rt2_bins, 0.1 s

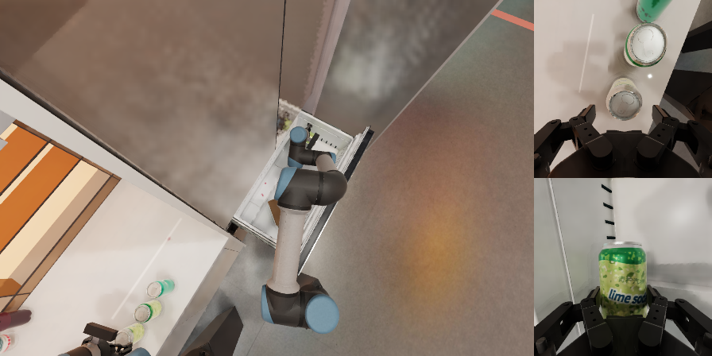R 728 -664 99, 25 -42 -87, -41 77 -49, 62. L 234 418 398, -1 0 -100, -68 -73 1, 85. Camera 233 -170 1432, 27 -13 -95, -46 -89 0

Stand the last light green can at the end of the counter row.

0 128 128 128 128 128 128 112 128 128 128 128 128 128 0
